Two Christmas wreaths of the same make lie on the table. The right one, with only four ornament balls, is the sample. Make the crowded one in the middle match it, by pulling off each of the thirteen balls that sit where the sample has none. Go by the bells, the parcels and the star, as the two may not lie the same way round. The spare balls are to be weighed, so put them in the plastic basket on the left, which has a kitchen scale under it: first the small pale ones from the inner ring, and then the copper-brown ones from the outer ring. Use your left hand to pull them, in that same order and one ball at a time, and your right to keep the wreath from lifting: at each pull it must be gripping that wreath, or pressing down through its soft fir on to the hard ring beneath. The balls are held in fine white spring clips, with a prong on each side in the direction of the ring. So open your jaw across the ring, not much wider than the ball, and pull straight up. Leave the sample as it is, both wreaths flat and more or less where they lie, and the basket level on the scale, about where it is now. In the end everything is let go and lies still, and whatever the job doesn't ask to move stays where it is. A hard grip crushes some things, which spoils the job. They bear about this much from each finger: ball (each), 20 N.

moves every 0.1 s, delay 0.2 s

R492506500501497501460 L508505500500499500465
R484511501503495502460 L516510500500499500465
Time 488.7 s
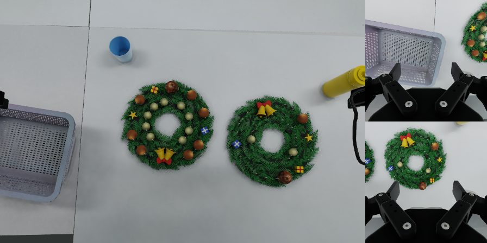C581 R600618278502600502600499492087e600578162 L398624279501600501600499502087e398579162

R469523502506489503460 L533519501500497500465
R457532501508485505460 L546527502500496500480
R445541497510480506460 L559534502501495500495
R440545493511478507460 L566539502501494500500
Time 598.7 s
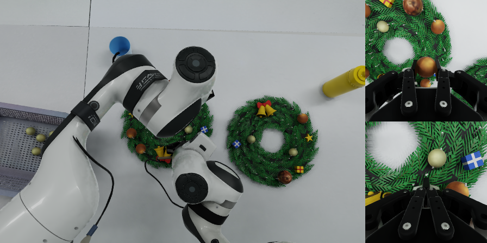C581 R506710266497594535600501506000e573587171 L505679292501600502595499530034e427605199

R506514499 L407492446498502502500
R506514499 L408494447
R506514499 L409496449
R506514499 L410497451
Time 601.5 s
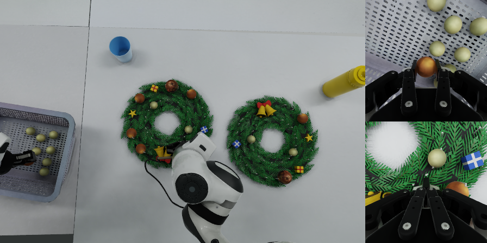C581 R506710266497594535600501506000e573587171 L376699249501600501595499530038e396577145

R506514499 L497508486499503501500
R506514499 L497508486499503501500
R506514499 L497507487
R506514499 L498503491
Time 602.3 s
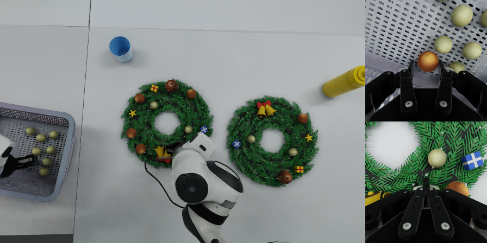C581 R506710266497594535600501506000e573587171 L375703245500600499596500528043e396577145

R506514499 L501496499
R506514499 L501498499
R506514499
R506514499
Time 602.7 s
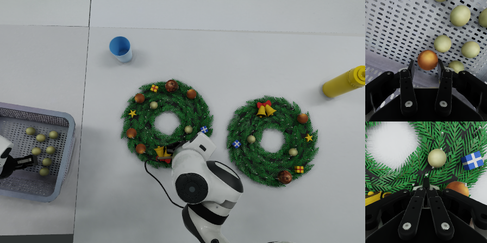C581 R506710266497594535600501506000e573587171 L375702245500600501596500527043e396577144

R506514499
R506514499
R506514499 L500491500
R506514499 L500481500
R506514499 L503461502499498500500
R506514499 L506442504499496500500
R506514499 L522433513500494500500
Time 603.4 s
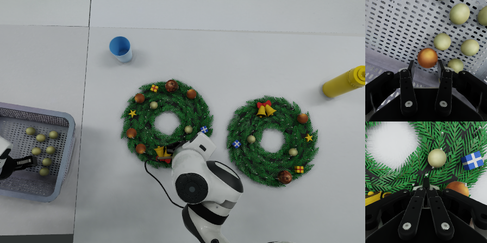C581 R506710266497594535600501506000e573587171 L375700245500600500596500527043e397577142

R506514499 L537431520500491500500
R506514499 L555444528500490500500
R506514499 L569458534500490499500
R506514499 L579474539499490497500
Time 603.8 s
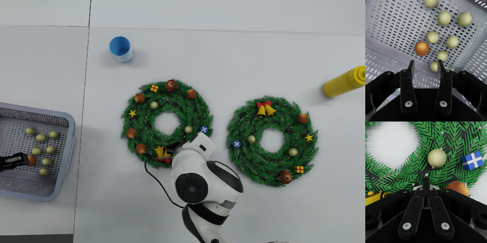C581 R506710266497594535600501506000e573587171 L380682247498600500595502531043e399578135

R506514499 L583485541498490496500
R506514499 L583495544497489495500
R506514499 L584501547497489495500
R506514499 L585506548496489494500
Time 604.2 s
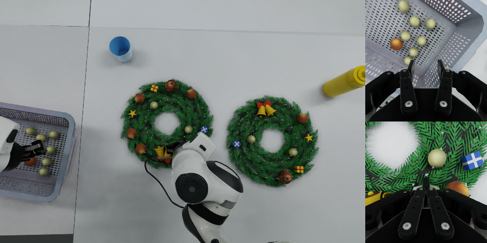C581 R506710266497594535600501506000e573587171 L400672255495600503592503539044e401578136

R506514499 L586509548496490494500
R506514499 L587511548496490494500
R506514499 L587512548496490495500
R506514499 L587515548496489495500
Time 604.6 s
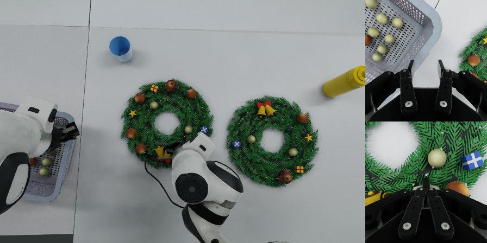C581 R506710266497594535600501506000e573587171 L422672265496600503588502548044e403577148

R506514499 L585517548496489496500
R506514499 L583519548496490498500
R506514499 L582521548496490499500
R506514499 L583524547496490499500
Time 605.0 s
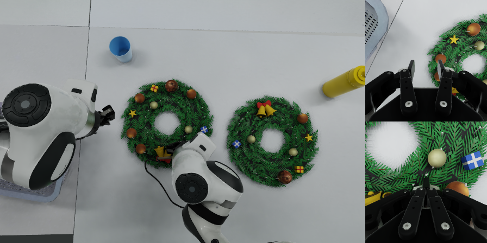C581 R506710266497594535600501506000e573587171 L445674276499600503583499556044e405580164

R506514499 L583526547496490499500
R506514499 L583529547496490499500
R506514499 L583530547497489499500
R506514499 L583533547497489499500
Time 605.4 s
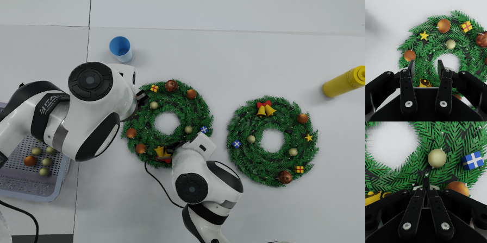C581 R506710266497594535600501506000e573587171 L467678286499600503578499563044e410587182

R506514499 L582535546497489499500
R506514499 L580539545497489500500
R506514499 L576541544497490500500
R506514499 L558536534498492500500
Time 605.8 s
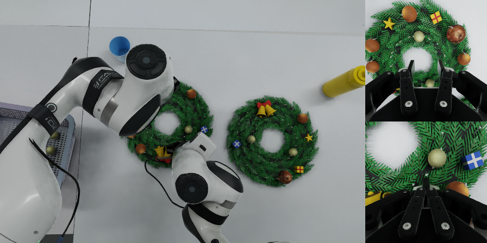C581 R506710266497594535600501506000e573587171 L489683296500600502572499569044e420600198

R506514499 L549539530499493499500
R506514499 L543542525501493499500
R506514499 L530543518501494500500
R506514499 L522545511500496501500
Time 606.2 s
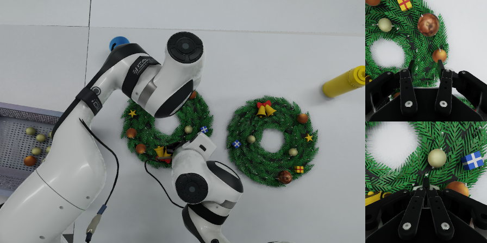C581 R506710266497594535600501506000e573587171 L505691305501600501567499574044e432619208

R506514499 L514543505499498502500
R506514499 L509539503499498502500
R506514499 L508534502
R506514499 L508531501
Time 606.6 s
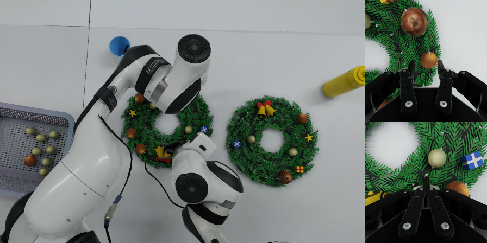C581 R506710266497594535600501506000e573587171 L510700308502600501565498576044e436629211

R506514499 L509525500
R506514499 L510521501
R506514499 L510518501e511520501
R506514499 L510517501e511520501
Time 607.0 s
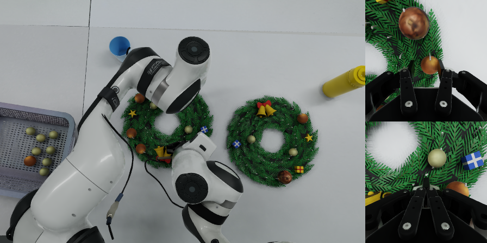C581 R506710266497594535600501506000e573587171 L509704308501600500565500576044e437632212

R506514499 L510517500
R506514499 L510517500
R506514499 L509516500e510519501
R506514499 L506513500e509517501
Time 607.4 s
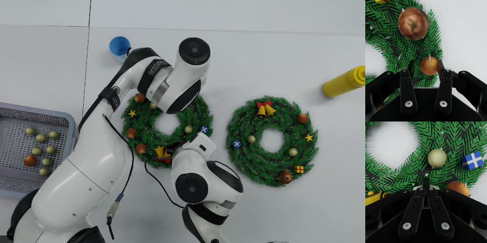C581 R506710266497594535600501506000e573587171 L510705308501600500565499576044e437633212

R506514499 L503508502e506514501
R506514499 L501501503e504510501
R506514499 L499496503e502505501
R506514499 L498494501e501503500
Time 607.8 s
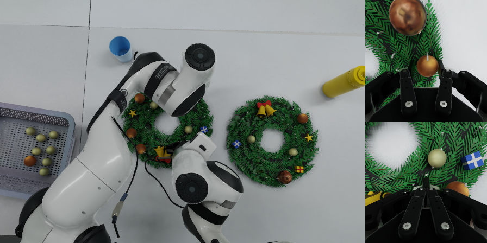C581 R506710266497594535600501506000e573587171 L512710308500600500564500577044e439636212

R506514499 L498496499
R506514499 L498498497e501502500
R506514499 L498499497e501502500
R506514499 L498499497e501502500
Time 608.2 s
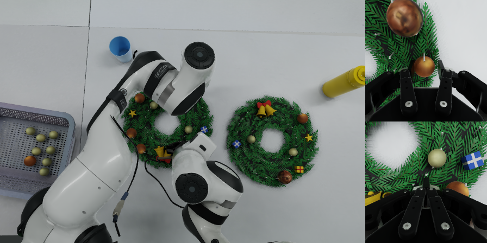C581 R506710266497594535600501506000e573587171 L512709309501600502564498577044e439636212

R506514499 L498499497
R506514499 L498499497
R506514499 L498499497
R506514499 L498499497
R506514499 L498499498
R506514499 L499499498e501502500
R506514499 L499499498e501502500
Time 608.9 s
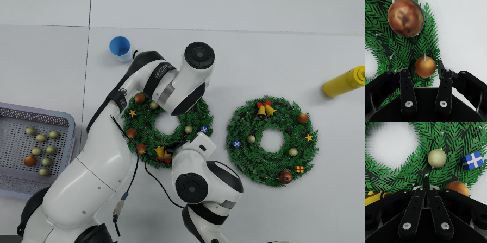C581 R506710266497594535600501506000e573587171 L512709309500600501564499577044e439636212

R506514499 L499499498e501502500
R506514499 Le501502500
R506514499 Le501502500
R506514499 Le501503500
R506514499 Le502504500
R506514499 Le502505500
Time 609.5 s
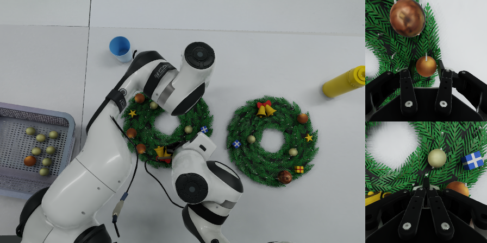C581 R506710266497594535600501506000e573587171 L512708309500600501564499577044e439636212

R506514499 Le502506500
R506514499 Le503506501
R506514499 L501501502e503507501
R506514499 L501501502e503507501
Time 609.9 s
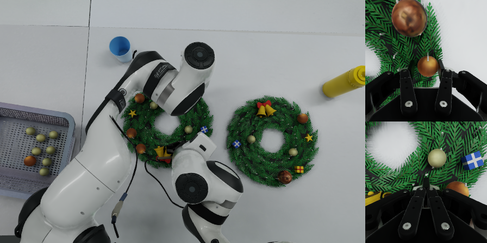C581 R506710266497594535600501506000e573587171 L511708308500600500564500577044e439635212

R506514499 L501501501e501504501
R506514499 L500501500e500501500
R506514499 L500501500500500500490e500501500
R506514499 L500500500500500500490e501502500
R506514499 L500499501500500500490
R506514499 L498500498
R506514499 L498500498
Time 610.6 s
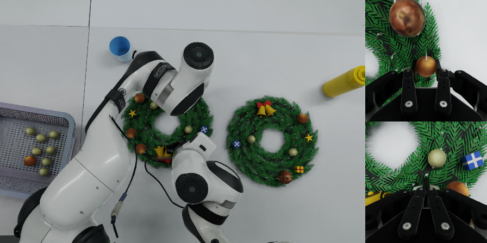C581 R506710266497594535600501506000e573587171 L512708309501600501564499577034e439635212

R506514499 L498500498
R506514499 L498500498
R506514499 L498500498
R506514499 L498500498
R506514499 L498500498
R506514499 L499498498
R506514499 L499495499
R506514499 L500491499
R506514499 L501487500
R507514499 L503480501501501499500
R507514499 L506474504503501498500
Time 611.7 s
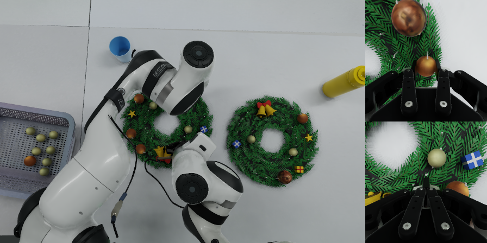C581 R506710266497594535600502506000e573587171 L511707308499600500564501577034e439635212

R507514499 L507464507504501497500
R507514499 L506456506505500496500
R507514499 L507465506504500497500e500489496
R507514499 L507478505503501497500e500494497
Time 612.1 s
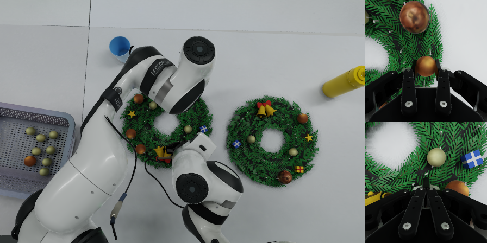C581 R506710266497594535600502506000e573587171 L510701307499600500564501577034e439633212

R507514499 L508492504502501497500
R507514499 L509500505502501497500
R507514499 L509502505502500497500
R507514499 L509502505502500497500
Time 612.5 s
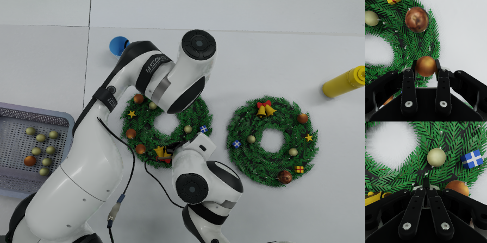C581 R506710266497594535600502506000e573587171 L509693307499600501564500577034e438630211

R507514499 L509502505502500497500
R507514499 L509502505502500497500
R507514499 L506503504
R507514499 L503502503
R507514499 L501502501
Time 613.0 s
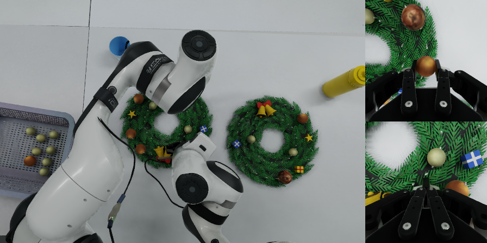C581 R506710266497594535600502506000e573587171 L511693308501600502564497577034e438630211

R507514499 L500500500
R507514499
R507514499
R507514499
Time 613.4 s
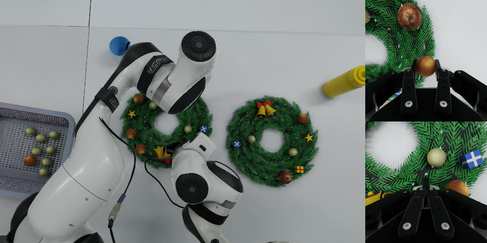C581 R506710266497594535600502506000e573587171 L512694309502600503564496577034e438630211

R507514499 L497491499
R507514499 L495483498
R507514499 L481469493
R507514499 L468458488
R507514499 L445454479
R507514499 L427455471498500502500
R507514499 L415463463497500502500
